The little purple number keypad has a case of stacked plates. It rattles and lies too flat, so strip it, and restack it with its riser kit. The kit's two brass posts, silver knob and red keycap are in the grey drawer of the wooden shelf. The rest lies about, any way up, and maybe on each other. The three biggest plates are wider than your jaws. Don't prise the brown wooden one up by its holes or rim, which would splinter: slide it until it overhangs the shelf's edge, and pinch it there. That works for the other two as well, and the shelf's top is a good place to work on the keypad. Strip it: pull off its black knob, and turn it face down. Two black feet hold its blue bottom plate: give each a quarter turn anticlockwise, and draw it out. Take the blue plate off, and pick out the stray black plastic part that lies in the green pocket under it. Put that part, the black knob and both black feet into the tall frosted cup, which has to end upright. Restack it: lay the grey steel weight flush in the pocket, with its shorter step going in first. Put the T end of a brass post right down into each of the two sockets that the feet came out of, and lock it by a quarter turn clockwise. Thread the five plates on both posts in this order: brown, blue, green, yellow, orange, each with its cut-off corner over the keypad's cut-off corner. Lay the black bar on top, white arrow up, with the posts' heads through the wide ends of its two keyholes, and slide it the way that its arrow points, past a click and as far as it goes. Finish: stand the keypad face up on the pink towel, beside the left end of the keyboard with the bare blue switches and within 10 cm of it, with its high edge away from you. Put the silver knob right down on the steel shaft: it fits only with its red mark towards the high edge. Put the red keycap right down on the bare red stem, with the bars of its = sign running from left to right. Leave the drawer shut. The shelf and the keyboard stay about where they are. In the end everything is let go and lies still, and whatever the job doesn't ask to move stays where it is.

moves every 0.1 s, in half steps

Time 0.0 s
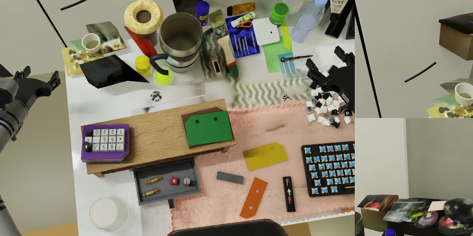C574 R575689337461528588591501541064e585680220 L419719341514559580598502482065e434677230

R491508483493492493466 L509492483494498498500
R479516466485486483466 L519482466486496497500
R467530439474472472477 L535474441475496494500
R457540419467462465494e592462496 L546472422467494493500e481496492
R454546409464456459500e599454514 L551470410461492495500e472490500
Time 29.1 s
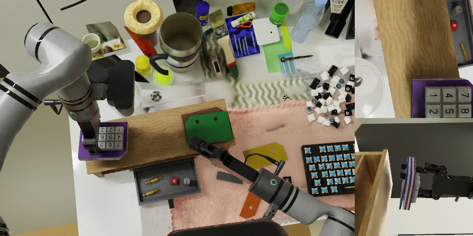C574 R505698294416500553499400499042e611666227 L456708298500598482498482402053e427631270

R443492511498508502500e466530499 L527472512505542492490
R470496506 L543476513509560489490
R490496501 L551472516511572489490
L558470517511576491490
L558470517511576491490
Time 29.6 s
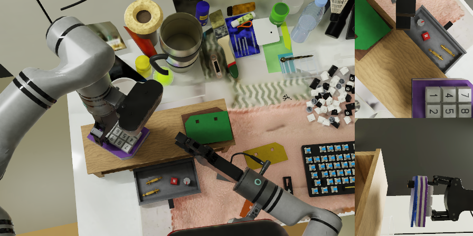C574 R499697295417499556500400499043e607669227 L467702301500599490441492420053e431627272

L558470517511578493490
L556470517512576495490
L551472516512568497490
L545476512510562497490
L535482509506546500490e525498508
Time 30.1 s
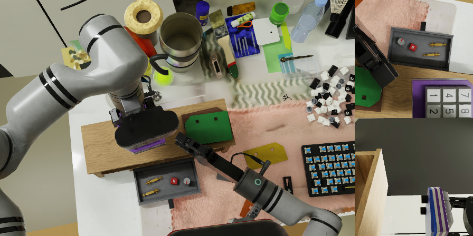C574 R499697295417500556500400500043e607669227 L479696305500600499404500471053e437623275

L527486508504532500490e523500506
L514492503502516500490
L504496502
hold
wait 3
R487502509
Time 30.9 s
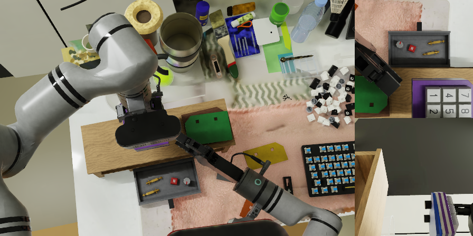C574 R499697295417500556500400500043e607670227 L481695306500600500402500481053e440623275

R475502516
R467498519
R465498519
R469498519
R473496516
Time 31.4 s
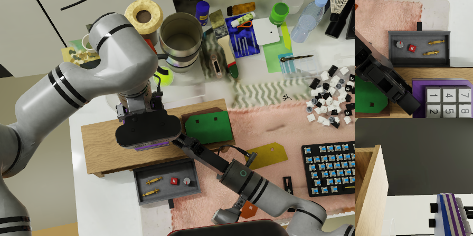C574 R492698299417500556500400500043e602673230 L481694306500600500402500481053e440623275

R485496507
R494496500
hold
hold
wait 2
R500498500500500498460
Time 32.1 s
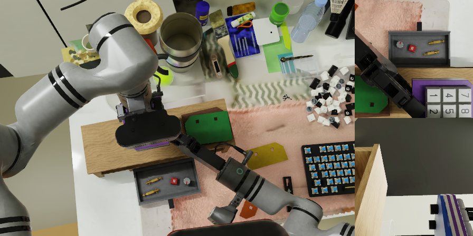C574 R491698300417500556500400500036e600674231 L481694306500600500402500481053e440623275

R500498500500500498460
R500500502500500500470
R502502502500500500481
R502504502500500500481
R502504500500500500481
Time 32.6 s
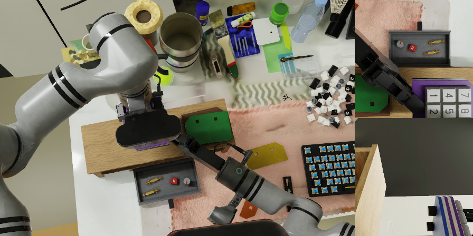C574 R490697300417500555500400500020e600674231 L481694306500600500402500481053e440623275

hold
hold
hold
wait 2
L500500500500500500514
L500500500500500500512
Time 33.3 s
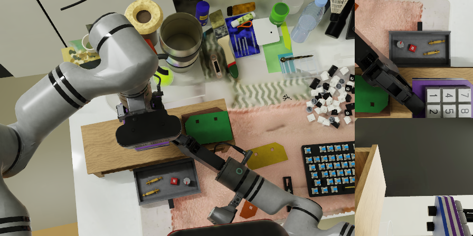C574 R491698300417501555499400500020e600674231 L481694306500600500402500481057e440623275

L500500500500500500510
R498490500
R498490500
R498494500
R500494500
R500494500 L500482500
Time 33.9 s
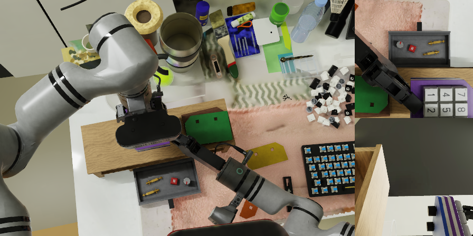C574 R491698300417501555499400500020e601674231 L481694306500600500402500481063e440622275

R498494500 L500462500
R498498500491500507490 L490448503
R500498498481500514490 L478444506
R500500494468500523490 L443458515500498504500
R500502494458500530490 L416474523498498506500
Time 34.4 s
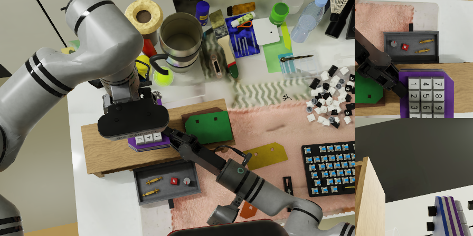C574 R491699299417501556512403520020e601673232 L474683307499600500402499483063e438616275

R500504494447500536490 L417486521498496506500
R501504492439500543490 L435492515500496504500
R501504492436500545490 L466496507
R499506492436500545490 L486500501
R499504492437500543490
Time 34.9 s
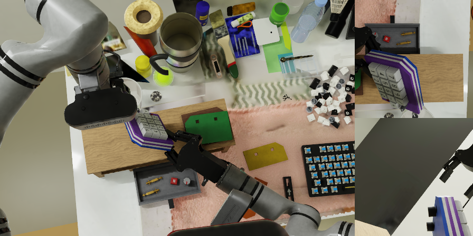C574 R491701297417501555545443569020e602672237 L464681310497600500402497481063e433614273

R499506490437500543490
R501504492436500545490 Le500486498
R499504490436500545490e496502502 Le500486498
R499504492437500543490e496504494 L500496504
R499506488437500543490
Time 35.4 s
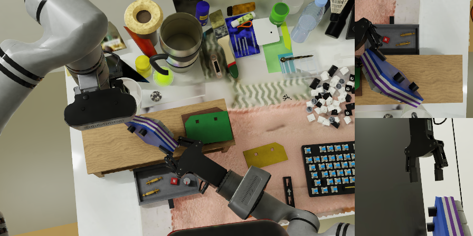C574 R491704294417501555555515582020e601672240 L464681310497600500402497481063e432612273

R499504488438500545490
R497502490438500545490
R497502490438498545490e496504494
R497502490438498545490e495506488
R499506488437498543490
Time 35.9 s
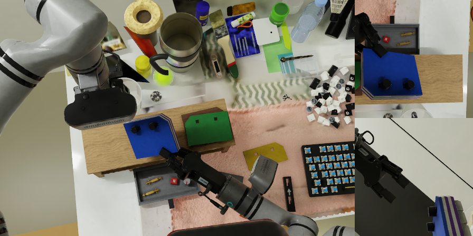C574 R491706291416499555533579552020e600673240 L464681310497600500402497481063e432612273

R497504488437498543490
R497502492439500543490e495504492
R497500492441500543490e495506484
R499510490454498532490
R499514492468498523490 Le500488498
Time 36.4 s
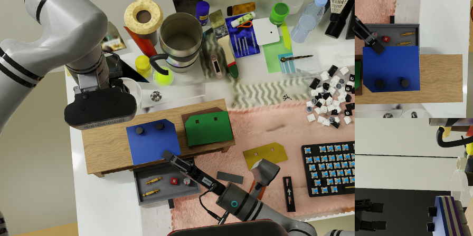C574 R492709289417499555500600503020e598674240 L464681310496600500402496481063e432612273

R498524498485500511490e481514486 Le500488498
R496532500e472518476
R496522496
R494500497
R496492500
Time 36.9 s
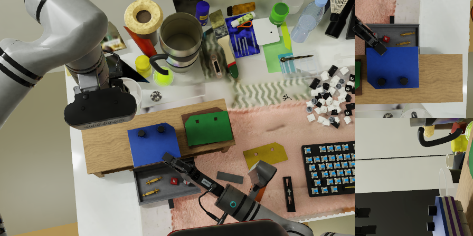C574 R491714288417499555498600498020e595676238 L464681310497600500402497481063e432611273

R498494500
R498494500
R498494500
R500496500
R500496500
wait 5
R496510502500502504490 L508508499500490500461
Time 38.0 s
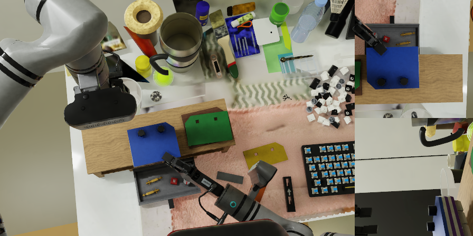C574 R492714289417498556497600499020e594676237 L464681310497600500402497479057e433611273

R496522504500504506490 L516516499500480500461
R492524501 L528530500500468500472
R490516499e468514479 L536538499500458500491
R494508498e482510473 L546546498502448500500
R498506494 L552550500502442502500
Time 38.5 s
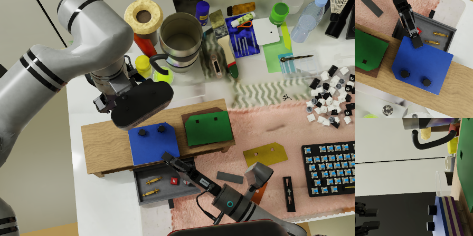C574 R491719289418496557494600500020e588679234 L472690310496600500419497441024e437616275

R498502496 L550548498502450502500
L544542498502454500500
L532532497500466500500
Re493504485 L524524498500476500500
Re493504485 L514512499500488500500
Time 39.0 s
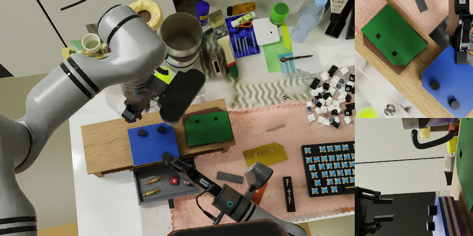C574 R491719289418496557494600500020e588679233 L481698310496600499444498417024e444621276

L504506500
hold
hold
hold
L509516493
L519528486
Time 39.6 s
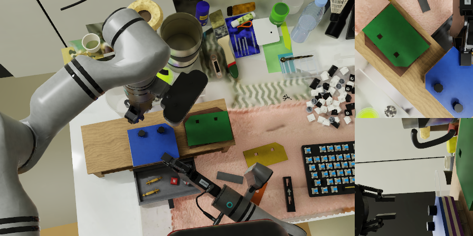C574 R491719289418496557495600499020e587679232 L482700310496600500444498417024e445622277

L534548473
L542560468
L536558473
L525550482
L509540489
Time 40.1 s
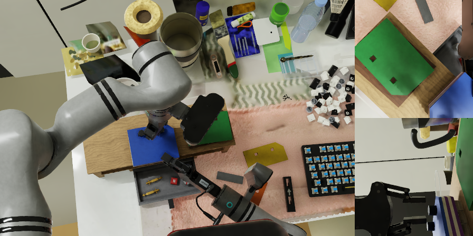C574 R491719289418496557495600499020e587679232 L490713304496600500444498417024e449629276

L502532494
L500518498
L502506498
hold
hold
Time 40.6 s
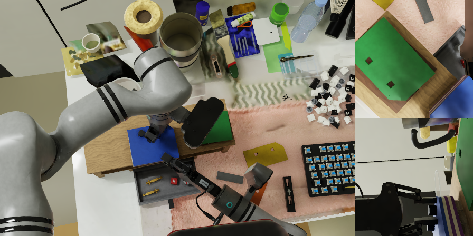C574 R491719289418496557495600499020e587679232 L490716304496600500444497417024e449631276

L500502500500500500475
L500504500500500500475
L500502500500500500487
L500502500498500500487
L500502500498500500487
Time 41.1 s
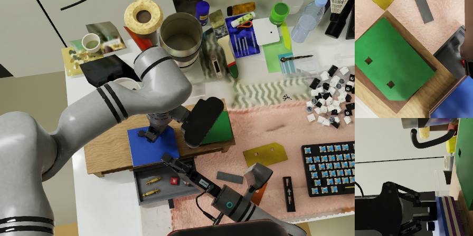C574 R491719289418496557495600499020e587679232 L490716304496600499444497417013e449631276

hold
hold
hold
L500502498502494500490
L500502498502488500490
L500502500500480500490
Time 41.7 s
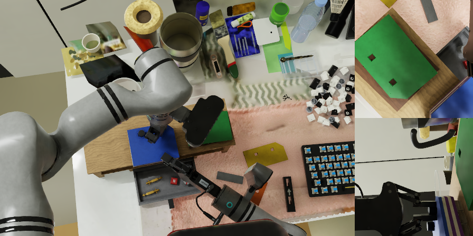C574 R491719289418496557495600499020e587679232 L490716304496600499450498414013e449632276

L500502500500472500490
L500502500502458500490
L500502498502448500490
L500502498502440500490
L500502498502434500490
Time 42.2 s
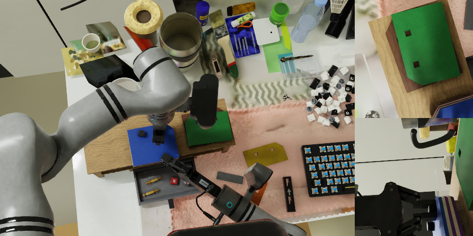C574 R491719289418496557495600499020e587679232 L490716304497600499496499400013e449632276

L500502498502432500490
L500502498502432500490
L500502498502432502490
L500502498502432502490
L502502498502438500490
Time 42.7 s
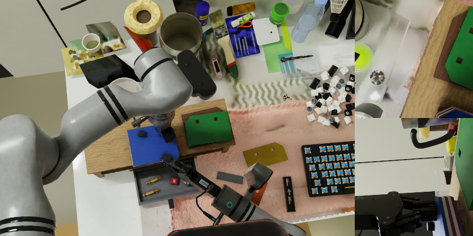C574 R491719289418496557495600499020e587679232 L490716304496600499558502418013e449634275

L502502500502444500490e504518496
L500502500500456500490e506518496
L500502498500468500490
L500500498500478500490
L500500498500484500490
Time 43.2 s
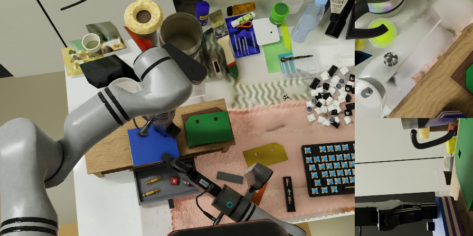C574 R491719289418496557495600499020e587679232 L490716304496600499581502442013e450636275

L500500498500490500490
hold
L500486500
L502474500
L502468500
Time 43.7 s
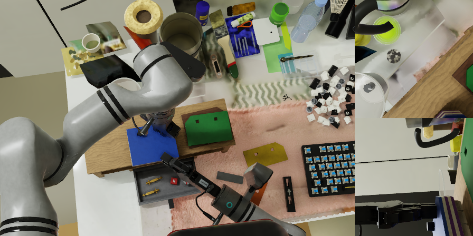C574 R490717289418494557493600501020e587679232 L489714304496600499583503444013e450635275

R502510502 L504466500
R502516500 L506476502
R504522500 L508486501
R504526500496502494490 L508492501
R504526500496502494490 L508492501
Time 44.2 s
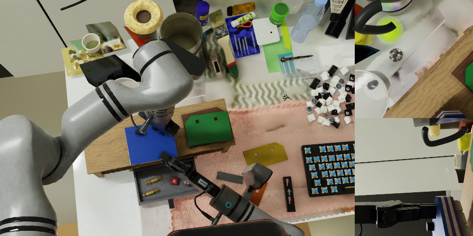C574 R490714289418491557491600502020e587680232 L489711304495600499583503444013e450634275

R506526500496500494490 L508492501
R506526500496500494490 L508492501
R506526500496500494490 L508492501
R504528500495500492490 L506494500
R504530500495500492490 L504496500
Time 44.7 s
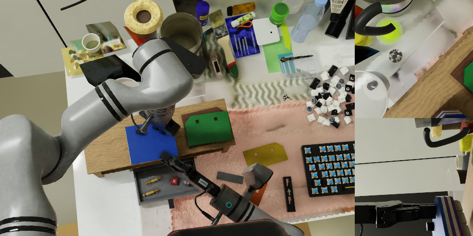C574 R490714289418490557490599503020e586680232 L489710304496600499583503444013e450634275

R504530500493500493490 L504498500
R504530498493500493490 L504498500
R504530498493500493490 L504498500
R504530498493500493490 L504498500
R504530498495500492490 L504498500
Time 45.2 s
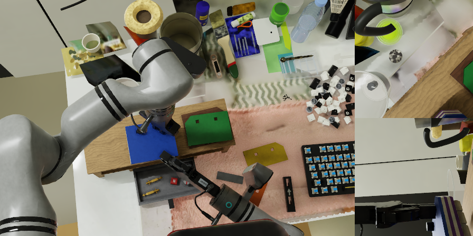C574 R490714289419490557489599503020e587680232 L489710304496600499583503444013e450633275

R504532498495498492490
R504532498493498493490
R504532498493500493490
R504532498495500492490
R502532498495500490490
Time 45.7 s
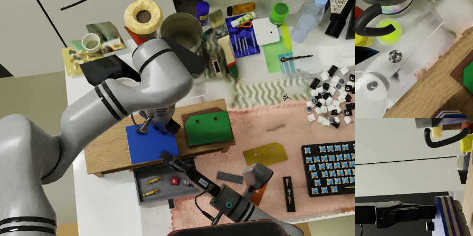C574 R490714289419489557489599503020e586680232 L489710304496600499583503444013e450633275

R502532498493500491490
R504532498493498493490
R504532498493498493490
R504530498495500492490
L490506501
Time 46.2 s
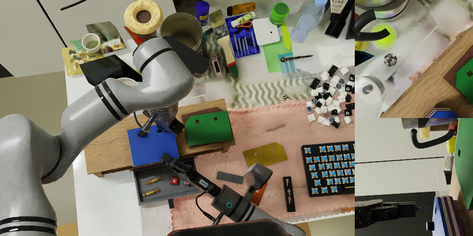C574 R490719289418495557494600500020e587680232 L491709304498600499583501444013e450633276

L486508499
L490506499
L492504501
L492504501
L490486499
L490470499
L470458504508478499490
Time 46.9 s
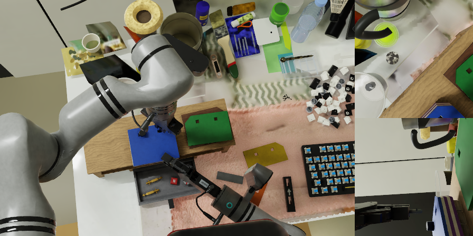C574 R491719289418495557494600500020e587680232 L491705304498600500584502446013e448632275

L450456506514460497490
L426482506516448495490
L418508507519438492490
L422532532512454495490
L433542562506476498490
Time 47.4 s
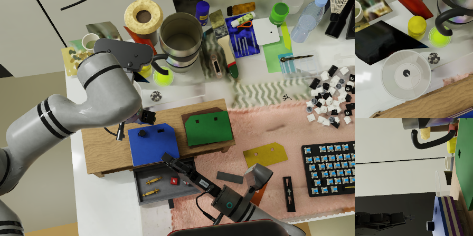C574 R491719289418495557494600500020e587680232 L476704309502599513599500484013e433635271

L443538585504486500490
L447534593
L466548573
L484568545
L494576519
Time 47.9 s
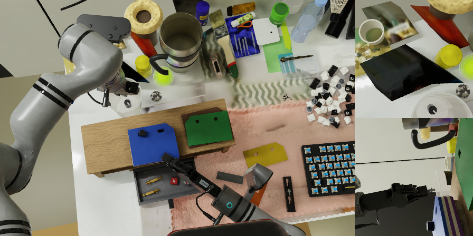C574 R491719289418495557494600500020e587680232 L467716327502599515599500488013e436637272

L495574508
L496564502
L492556501
L494532500
L492514497
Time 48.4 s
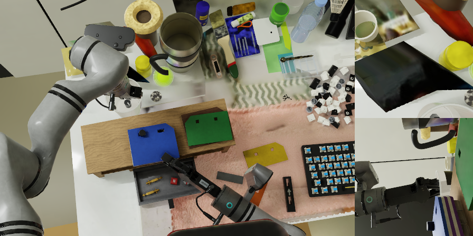C574 R491719289418495557494600500020e587680232 L468728329502599514599500489013e440642271

L492504497
L492504497
L490504497
L490504497
L492506497
L490506497
L490504497
L490504497
L490504497
L490506497
L490506497
L492504497
L492504499
L494504498
L494502498
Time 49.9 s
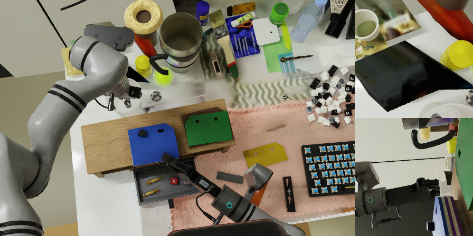C574 R491719289418495557494600500020e587680232 L468728329502599514599500489013e440642271

L496502498
L496502498
L496502498
L494502498
L494502498
L496502498
L496504498
L496502498
L496502498498500500514
L494502498500500500514
L496502498500500502511
L494504498
